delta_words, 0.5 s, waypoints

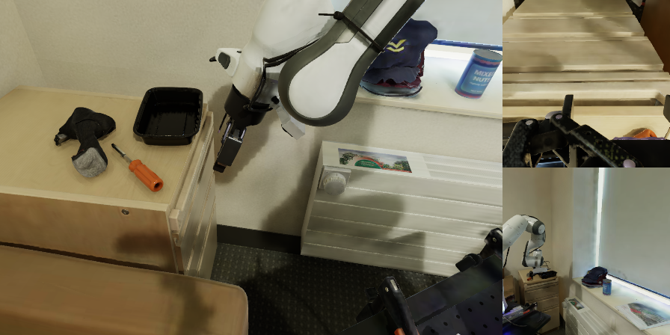R -37 432 514, -34 94 4, -11 0 -99, 87. Camera 483, 4 67 74, 100 -5 0

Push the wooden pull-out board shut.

R left 1 down 1 near 1 tipaway 0 open 1
